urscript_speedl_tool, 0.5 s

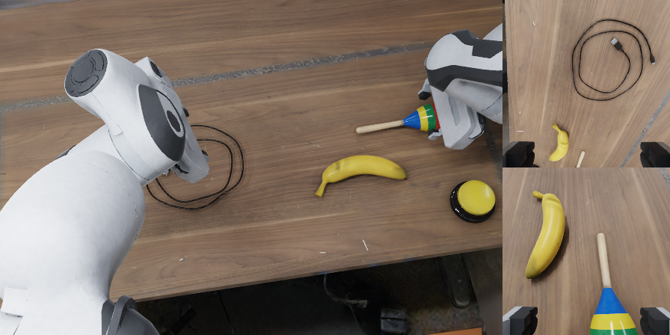R 352 1034 595, -38 93 -3, -9 0 100, 77. L -101 896 475, 39 91 17, -40 0 92, 78. Camera 1136, 0 91 42, 100 0 0

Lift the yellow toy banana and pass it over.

speedl(in_tool([0.055, -0.054, 0.015, -0.06, 0.06, 0.13]), a=5) # right
rq_move(0) # right
speedl(in_tool([0.000, 0.000, 0.000, 0.00, 0.00, 0.00]), a=5) # left
rq_move(0) # left
